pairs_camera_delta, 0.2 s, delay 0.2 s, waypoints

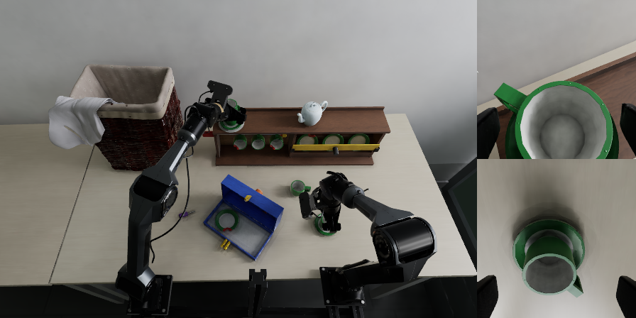R 299 186 961, 18 51 84, 5 -86 51, 93. L -29 -175 1001, 33 -25 91, 92 31 -25, 96. Camera 998, -3 -55 -83

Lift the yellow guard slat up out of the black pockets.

R: position x=+9 y=-58 z=+2 rotation rx=+20.2 ry=+2.5 rz=+25.4 grip=-17 | L: position x=-16 y=+13 z=-44 rotation rx=+0.2 ry=+0.5 rz=+0.3 grip=+1
